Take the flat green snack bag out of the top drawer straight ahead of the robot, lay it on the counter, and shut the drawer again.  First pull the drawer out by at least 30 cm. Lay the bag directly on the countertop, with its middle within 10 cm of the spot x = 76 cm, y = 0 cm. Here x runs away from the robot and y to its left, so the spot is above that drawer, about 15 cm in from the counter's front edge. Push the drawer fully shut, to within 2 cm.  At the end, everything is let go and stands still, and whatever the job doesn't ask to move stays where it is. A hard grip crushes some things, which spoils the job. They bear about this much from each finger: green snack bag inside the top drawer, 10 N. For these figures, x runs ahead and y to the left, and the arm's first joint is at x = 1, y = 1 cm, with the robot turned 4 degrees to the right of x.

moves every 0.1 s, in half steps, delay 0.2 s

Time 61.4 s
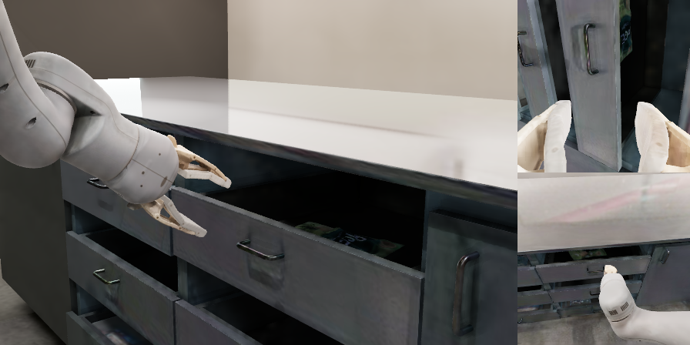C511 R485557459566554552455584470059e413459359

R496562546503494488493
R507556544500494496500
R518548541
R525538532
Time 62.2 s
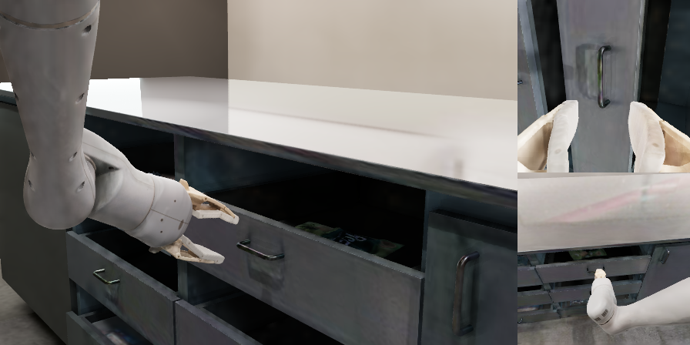C511 R491570471570546556464589472046e437467373

R513512513
R513510510
R509508508
R508508507
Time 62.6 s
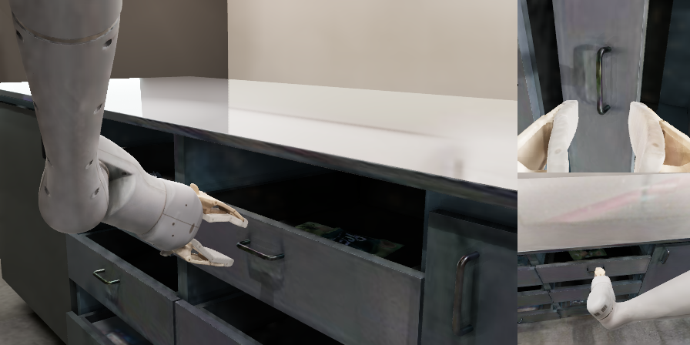C511 R494572474569546556464589472046e440469375

R508506507
R508506507
R508506507
R506504506
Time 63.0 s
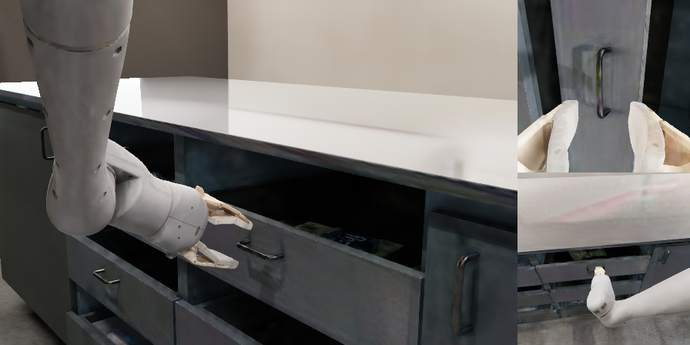C511 R495573475569546556464589472046e442470376

R503502502
hold
hold
hold
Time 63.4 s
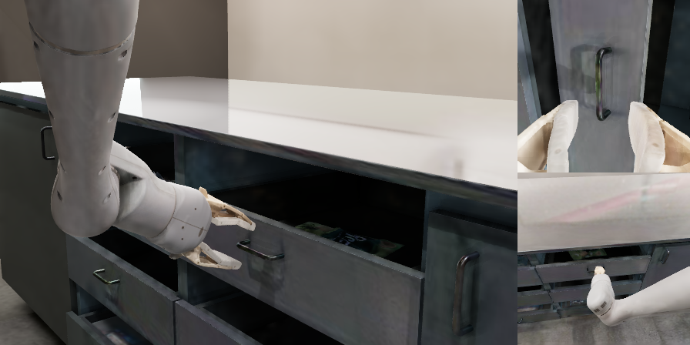C511 R496574475569546555464589472046e444471378

R503514514
R504522524
R502526524
R502518515
R507514511
R511510509
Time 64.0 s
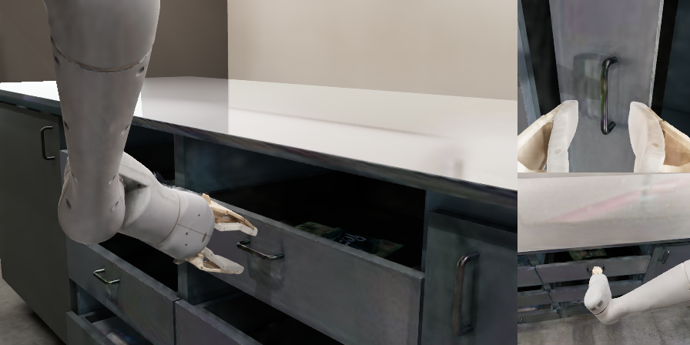C511 R497578480569546556464589471045e448473382

R509508508
R508506507
R508506507
R508506507
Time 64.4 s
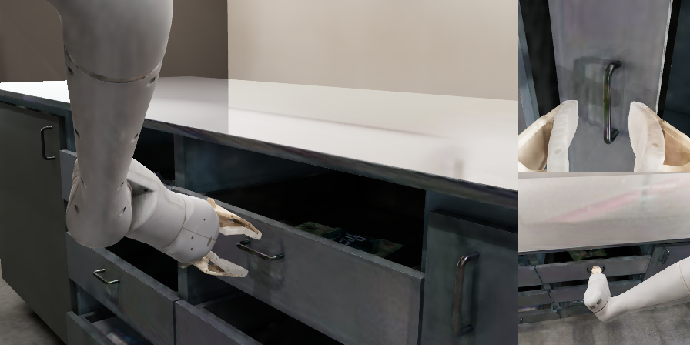C511 R498579481569546556464589472045e450475384

R506508506
R506506506
R503504502498500499460
R502500501498500499460
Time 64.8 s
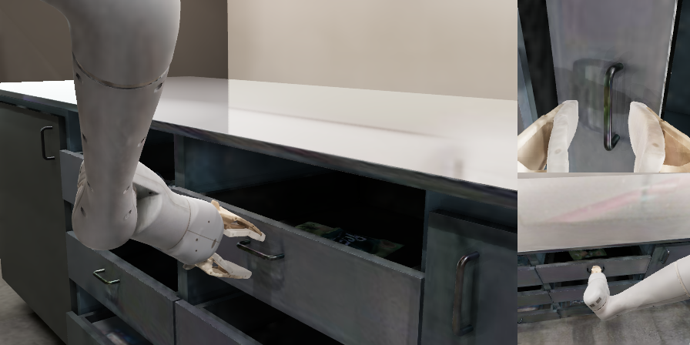C511 R500581483569546556464589472045e452476385

R500500500500502500469
R500502500500502500489
R498506496499500502495
R497506498499500502495
